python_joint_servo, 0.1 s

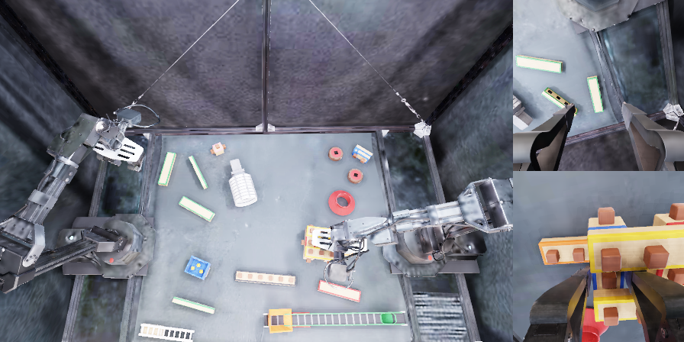R joints 3 -8 43 0 53 -78, -12 -196 61, 0 2 -100, 14 99 2, 31. L joints 69 -29 27 0 91 -2, 189 402 236, 0 0 -100, 34 94 0, 56. Camera -188 18 1056, 40 2 -92, 0 -100 -2
right.servo_j([0.048, -0.133, 0.744, -0.005, 0.923, -1.366])
right.gripper.move(0.031)
left.servo_j([1.206, -0.501, 0.473, 0.005, 1.591, -0.027])
left.gripper.move(0.056)

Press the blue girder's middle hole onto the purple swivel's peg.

right.servo_j([0.048, -0.128, 0.746, -0.005, 0.924, -1.367])
right.gripper.move(0.056)
